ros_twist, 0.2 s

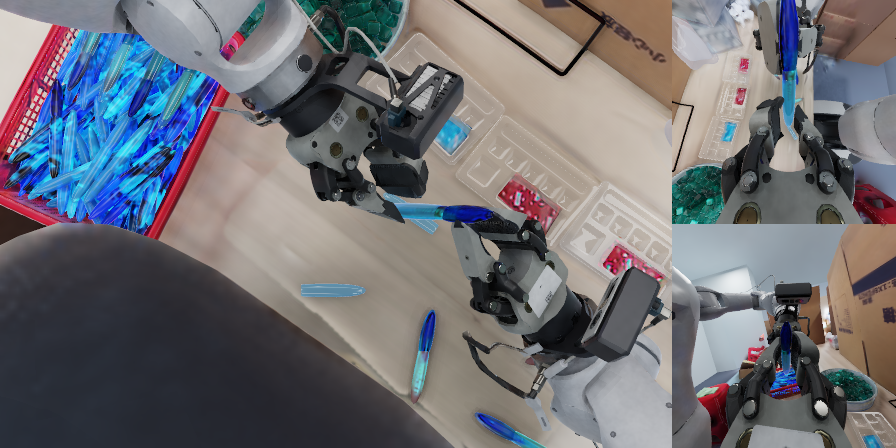R 349 -32 341, 6 82 58, 98 6 -20, 14. L 336 26 294, -6 -82 -58, -98 -6 19, 13. Camera 193 -13 972, 14 10 -98, 60 -80 0

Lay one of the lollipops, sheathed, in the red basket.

right_twist: {linear: {x: -0.004, y: 0.001, z: -0.001}, angular: {x: 0.00, y: 0.00, z: 0.00}}
right_gripper: {position: 0.000}
left_twist: {linear: {x: 0.011, y: -0.032, z: 0.045}, angular: {x: 0.00, y: 0.00, z: 0.00}}
left_gripper: {position: 0.000}
